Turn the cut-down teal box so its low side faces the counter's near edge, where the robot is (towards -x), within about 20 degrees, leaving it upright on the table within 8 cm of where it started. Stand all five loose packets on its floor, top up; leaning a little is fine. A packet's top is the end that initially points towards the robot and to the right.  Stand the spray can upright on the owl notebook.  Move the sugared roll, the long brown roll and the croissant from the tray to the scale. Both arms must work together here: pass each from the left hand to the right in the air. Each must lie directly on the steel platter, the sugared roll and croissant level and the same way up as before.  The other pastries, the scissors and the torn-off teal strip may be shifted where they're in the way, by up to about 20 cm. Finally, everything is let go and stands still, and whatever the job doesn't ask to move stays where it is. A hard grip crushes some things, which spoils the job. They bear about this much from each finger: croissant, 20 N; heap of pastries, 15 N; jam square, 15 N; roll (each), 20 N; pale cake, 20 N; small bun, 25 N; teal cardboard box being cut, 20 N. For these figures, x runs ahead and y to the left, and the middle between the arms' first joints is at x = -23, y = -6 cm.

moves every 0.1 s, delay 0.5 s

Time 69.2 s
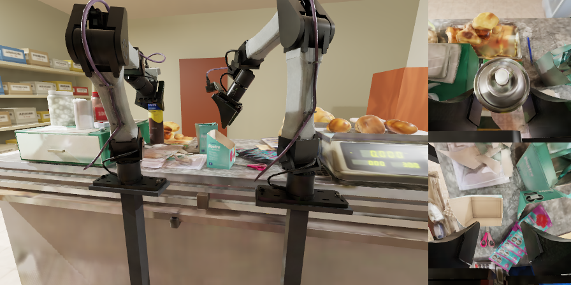C513 R507521435447583515528501596078 L434506465516544589598500482061

hold
R501502499
R501502499
hold
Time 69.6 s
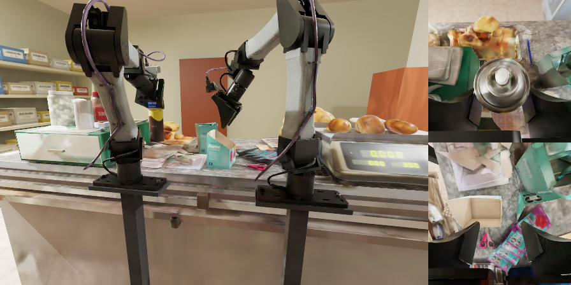C513 R506521436446583515528501596078 L434504465516542589598500482061

hold
R501511500499500499460 L500504500
R501521500499500499460 L500508500
R501529500499499499468 L500511500
R501532500499499499491 L500515500
R499527502500499500495 L500519499
R498523503 L501524498
R497520503 L501527497
R497520502 L501526497
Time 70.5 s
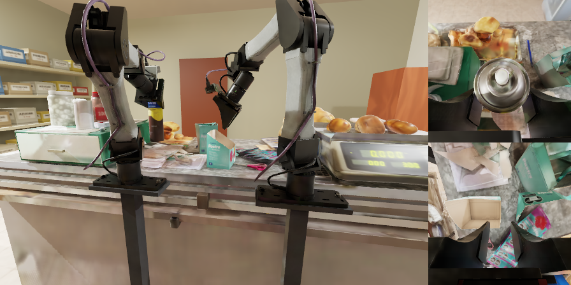C513 R506522436446583515528500596039 L434504465516542589598500482061

R496520501 L501525498
R497521500 L501524498
R498515500 L501521498
R499509500 L501518498
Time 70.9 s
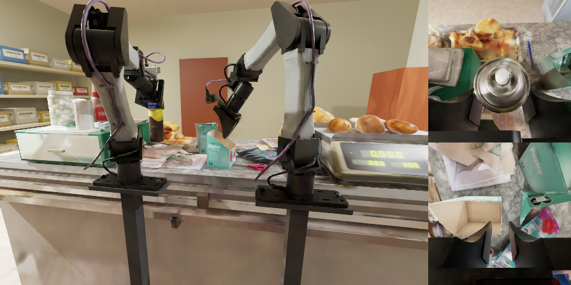C513 R506532436447584514528502596031 L434505466516540590598501482061

R500504500 L501516498
R500504498 L501515497
R501504497 L501517497
R501504497 L501517497497500500490
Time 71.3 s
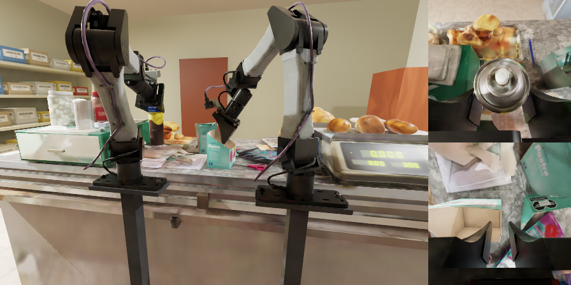C513 R505538436446583514527502596031 L434508466516541590598501482061

R502504497 L501515497497500500490
R501503498 L500509498
R501502498 L500504499
L500504499
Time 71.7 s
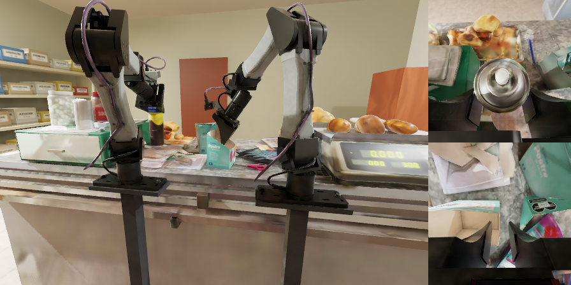C513 R505538437446583515527501596031 L434508466516540590598501482061

L500504499
L500504499
L500504499
L500504499
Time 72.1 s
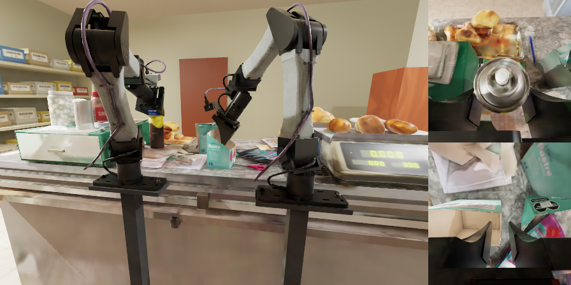C513 R505539436446583514527501596031 L434512465516541590598501482061

L500504499
L500504499
L500504499
L500504499
R500500500500500500495 L499504499498499500527
R500500500500500500495 L499504499498499500527
R500500500500500500492 L499503499498499500525
R500500500500500500492 L500504498
R500500500500500500492 L500504498
R500500500500500500492 L500504498
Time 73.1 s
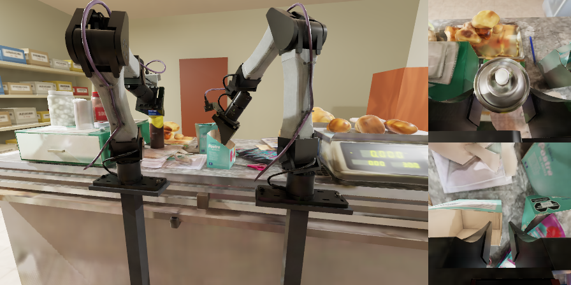C513 R505539436446583514527501596030 L434512465516541590598501482061

R500500500500500500492 L501504498
R500500500500500500494 L501504498
R500500500500500500495 L501504498
L501504498
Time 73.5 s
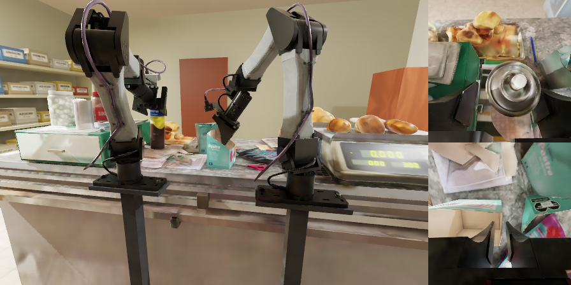C513 R505539436446583514527501596019 L434511465515540590599501483087

L501503498
L501503499
hold
hold
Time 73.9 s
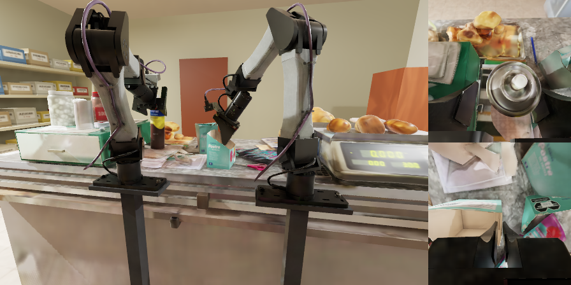C513 R505539436446583514527501596008 L433511465515541590599501483087

hold
hold
hold
hold
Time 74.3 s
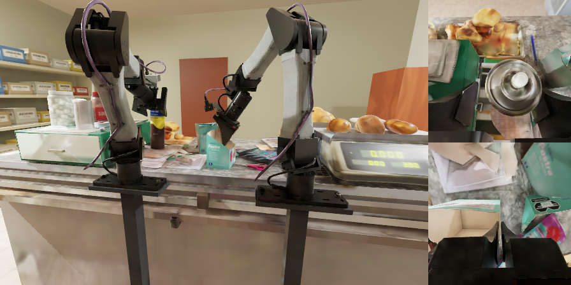C513 R505539436446583514527501596003 L434512465515542590599501483087

L498494489
L496489478
L495483468
L494479463
L503477459499508500500
L513475456496513500500
L526469453494520501500
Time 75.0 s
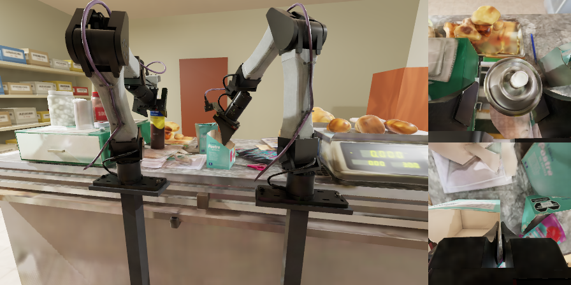C513 R505539436446583514527501596003 L434513465515543589599500483087

L535468450493525501500
L529482461493521500500
L520496473494514499500
L513507483495508498500
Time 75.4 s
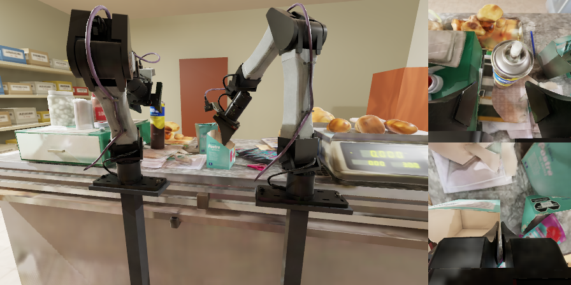C513 R505539436446583514527501596003 L431507454514543589599501485087

L509504489498505498500
L506500493500504499500
L505498495501504499500
L504498496
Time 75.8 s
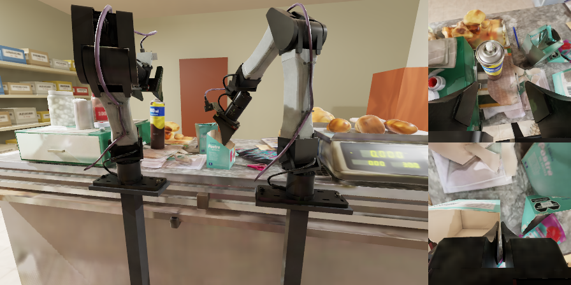C513 R505539436446583514527501596003 L437495444526545585595503469087

L502497498
L502498499
hold
hold
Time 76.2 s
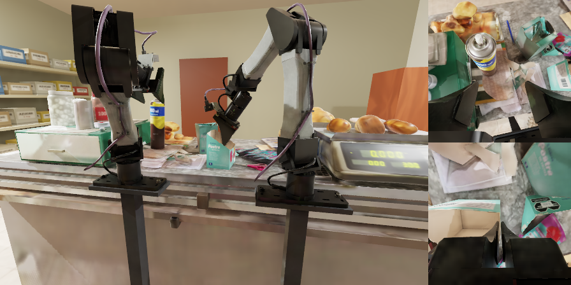C513 R505539436446583514527501596003 L439498441531549581593500465087

hold
R500500500500500500496 L502497500500501500500
L505495498499503500500
R504499502500509500500 L508493497499505500500
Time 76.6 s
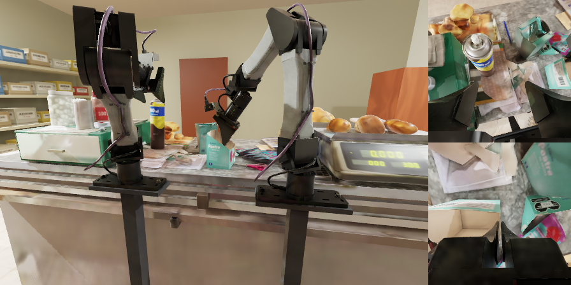C513 R505539436446583514527501596003 L440497440533548581592500462087

R509498504500517500500 L510489496500507501500
R514498504500525500500 L511489496500508501500
R518498504500529499505 L513492496499509501500
R522498504499532499500 L513494496498509500500
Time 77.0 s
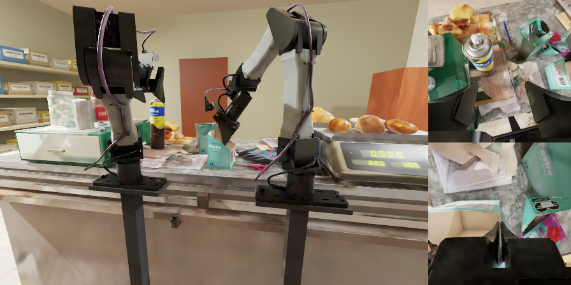C513 R505539436446583514527501596002 L440497439534548581592500462087

R524498504499533498500 L513495496498509500500
R526498503499535498500 L512494496498508500500
R528498502499535498500 L513493496498509500500
R528498501499536498500 L513493496498509500500
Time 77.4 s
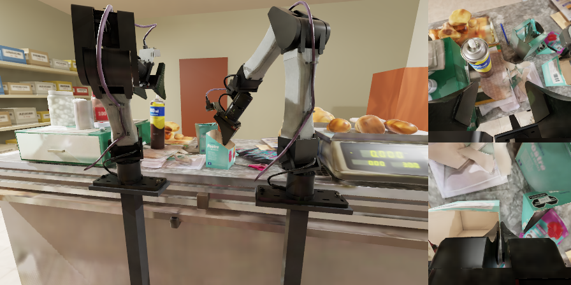C513 R506539437447583521538501592002 L442493438537547580591502458087

R527498502499536498500 L512494496498509500500
R526498502500536497500 L512495496498508500500
R524498503501537497500 L513494496498508500500
R522498501501537496500 L513493496497509500500
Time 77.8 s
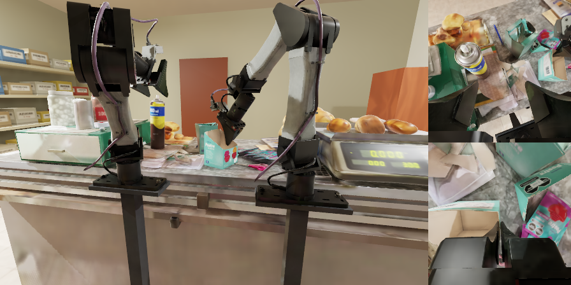C513 R510539437454582533561502579002 L445491437542548577587502451087

R520498499501536496500 L512493496497509499500
R517498499501536497500 L512494496497508499500
R517498499501537497500 L513496495497508500500
R515498498501538497500 L514495494498509500500
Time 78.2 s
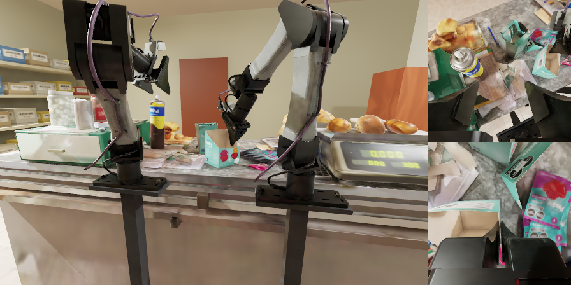C513 R514539437465583544581503558002 L448489436547548574583503445087

R514498497501538497500 L512494495498509500500
R512499497500538497500 L511494496498508500500
R510499497500538497500 L512494496497509500500
R511499499499529496500 L510497496497507500500
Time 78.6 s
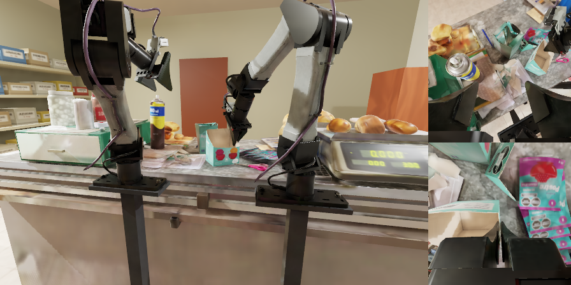C513 R516539437478584550593502536002 L450486435552549570580502440087

R513499499499520496500 L507499497497504499500
R514499499500513495500 L504502498497502499500
R514499499500509494500 L504502499498502499500
R514499500500507494500 L504501499
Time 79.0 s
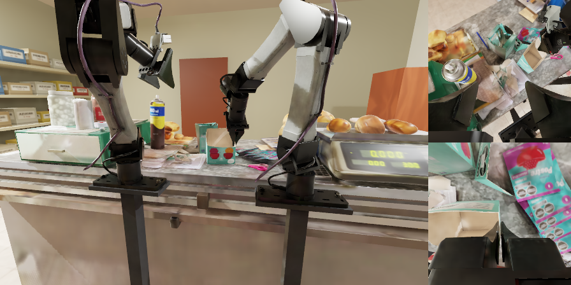C513 R516539436496583555600502504002 L454484433557550565574503433087

R513499500499506494500 L504501499
R512499500499504494500 L503501500
R510499500500503495500
R508499499500502496500
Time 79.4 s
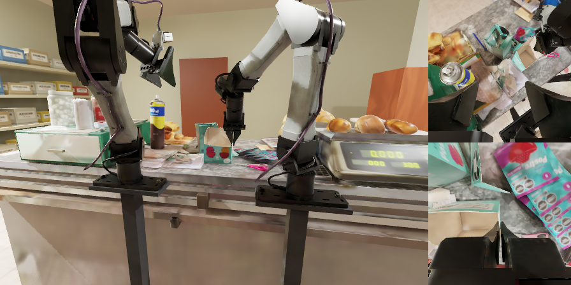C513 R515539436503583555599504488002 L455483433559550563572502431087

R504499499
R504499500
R502499500
hold
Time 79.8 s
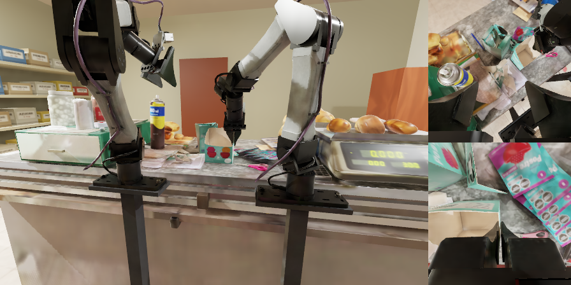C513 R517539436508583555599501483002 L456483433560550562571501430087

hold
hold
hold
hold
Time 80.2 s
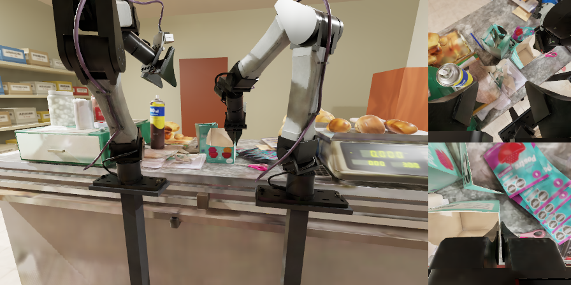C513 R518539435510583554598500482002 L456483433560551561571501430087

hold
R500499500500499500540 L500500499500500500495
R500499500500499500540 L500500500500500500495
R497499501501499501536 L500500500500500500493
R494498504502499503511
R494498504502499504506
R494498504502499504500
R493498504502499504500
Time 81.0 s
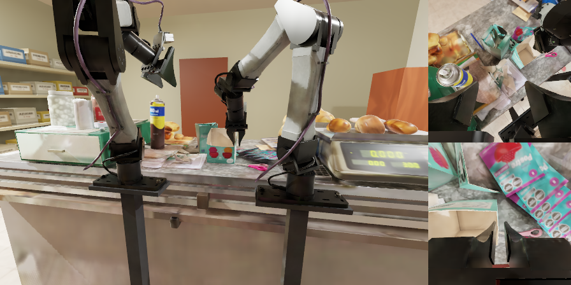C513 R519540434513584553598496482027 L456483433561551561571501430084

R493498504502499504500
R494498503501499503500
R495499502501499503500
R496485498
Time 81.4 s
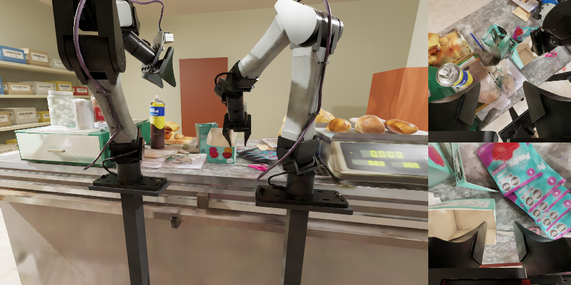C513 R520540434514584553598495482050 L456483433561551561571501430079

R497470496
R498457493
R499447491
R502448487
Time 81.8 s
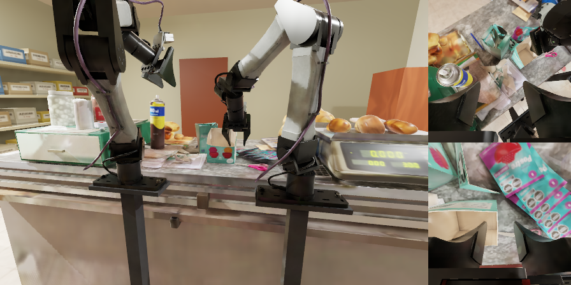C513 R519539435513583554598497482050 L456483433561551561571501430079

R505452484496500498500
R518466499497495497500 L520507497506509504500
R529478514498490497500 L540513494511518508500
R535493531500482497500 L554521495516524512500
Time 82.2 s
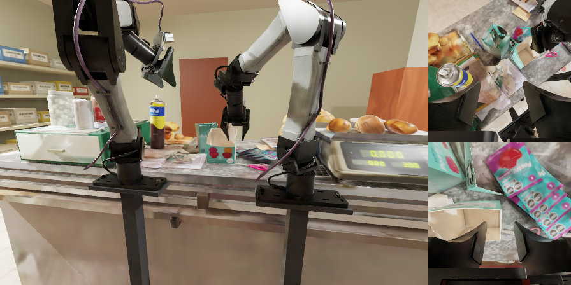C513 R518532436510582556599500483050 L456483433561551561571501430079

R532498544503476497500 L551521500520521513500
R513506557507467500500 L549519510523517513500
R499514565510461501500 L549518515525516512500
R488519570512457502500 L551518518526516511500
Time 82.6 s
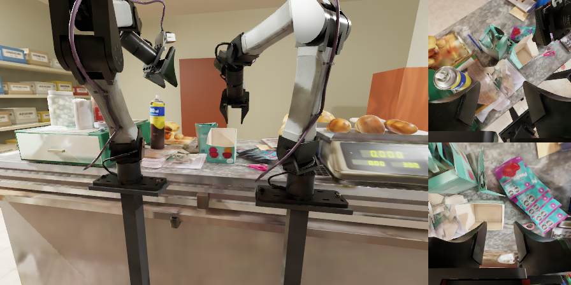C513 R518518438508581558599501485050 L461484431565551556565502424079

R482518571515456504500 L554519519527516511500
R482505553514466504500 L557521518529515509500
R485494534513478503500 L559522516532514507500
R488485519510487503500 L559524516535510504500
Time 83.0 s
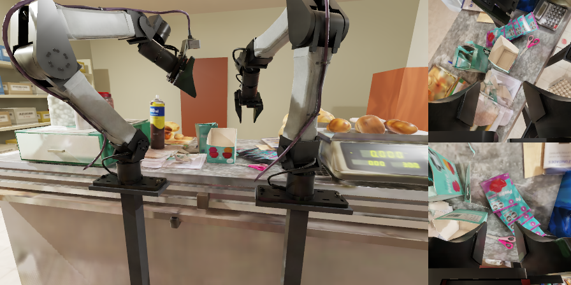C513 R531520449500582558600499502050 L481491422577552537531520407079

R491485514508492502500 L560522515537507500500
R494488510505495502500 L562520516538505496500
R496490508504497502500 L564519516539504494500
R497493507503498502500 L563516516538503492500
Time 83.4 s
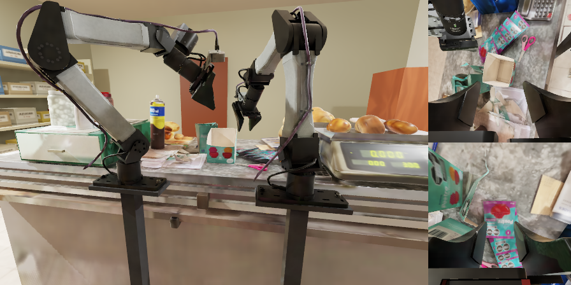C513 R530530465479579558595501533050 L497499421579556526505536407079

R499497504 L563513515538504491500
L549514516532502490500
L537517517526499489500
L521520517518497489500
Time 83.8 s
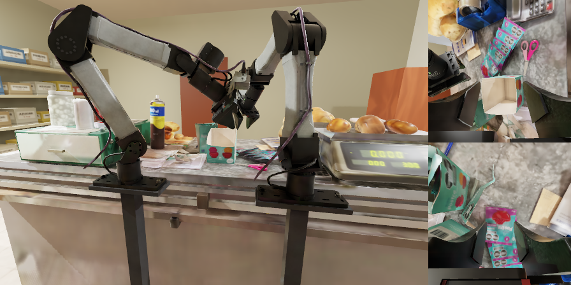C513 R527528468472575560591500542050 L516513417579556524483558420079

L513522515513496490500
L508523514509495490500
L506526512508495491500
L503514511507495492500
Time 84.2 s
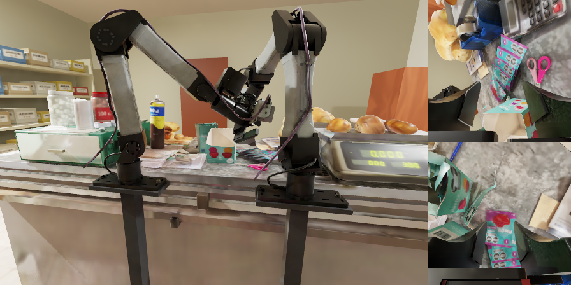C513 R526526469470573562590500544050 L537528416582549529472579445079

L500501510506495492500
L495494509505495494500
L494495509504495496500
L493498508504495497500
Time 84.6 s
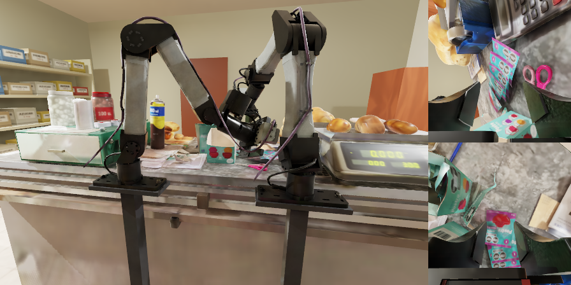C513 R527526470470573562590500544050 L541539418584545531473583451079

L492499508504495498500
L494499507503496498500
L497499506502497498500
L499498504
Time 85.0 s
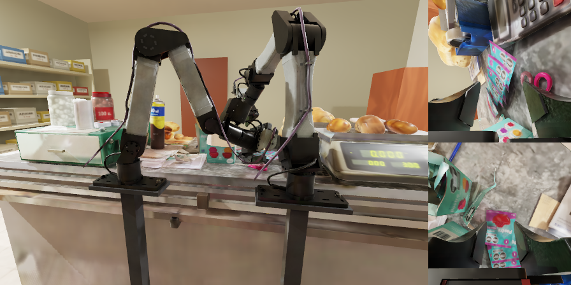C513 R527526470470573562590500544050 L543543418586540532478586453078

L499499502
hold
hold
hold
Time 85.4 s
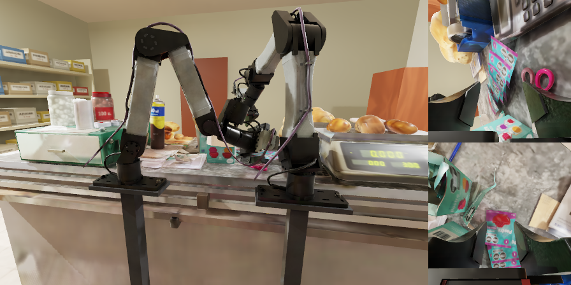C513 R527526470470573562590500544050 L542543420585538536480587455078

hold
R497514505496497497500 L504504500500497500500
R494528510492494495500 L507506502501493500500
R493535511489493494500 L509506503501491499500
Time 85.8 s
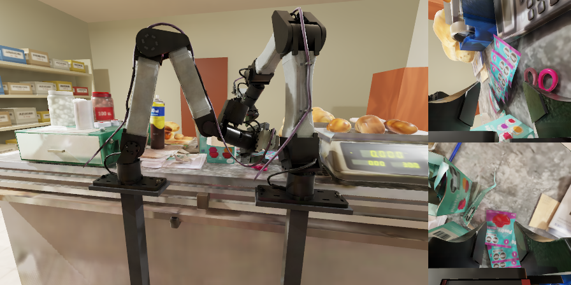C513 R527526470470573562590500544050 L542542420585536537482588455078

R493543506486491492500 L514500503500492498500
R492543503485489491500 L515501504498494498500
R490538501486488491500 L515502503498496499500
R490537496486489492500 L515502503497497499500
R492534490487491493500 L515502502497498499500
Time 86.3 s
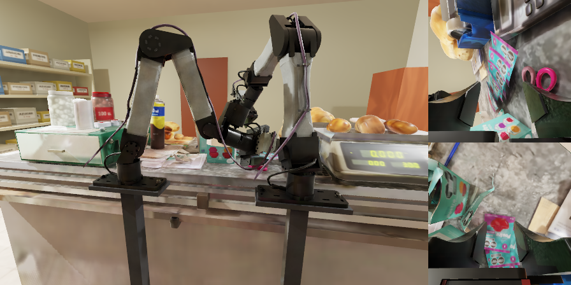C513 R526530474470575559589500545050 L541544421583537541483588456078

R495531489489493494500 L515502501497499499500
R496523488491494495500 L512503500
R497520487492496495500 L512504501497499500500
R497517487493496496500 L513504502497500501500
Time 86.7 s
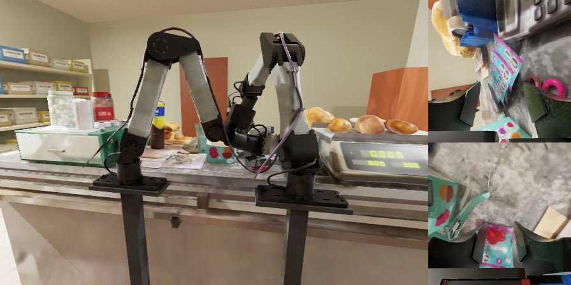C513 R525542480471582549586500551050 L545544423582535546486589457078

R497517487494497496500 L514505502497500501500
R498516488494497496500 L511506501497500501500
R498515488495498496500 L510506501497500502500
R497514489495498496500 L510507501497500502500
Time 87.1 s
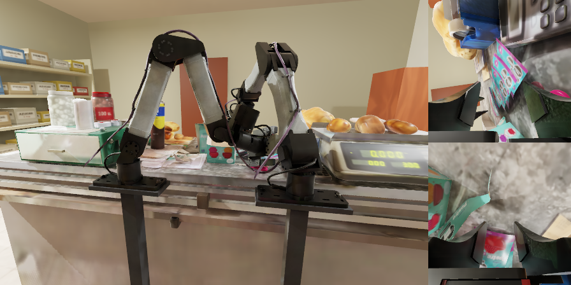C513 R524549480472586542583500555050 L548544423582534547487590457078

R497514489496498497500 L512508502497500502500
R498515489496498497500 L512508502497500502500
R499514490496498497500 L509508501497500503500
R498513489496498497500 L505509500496500503500
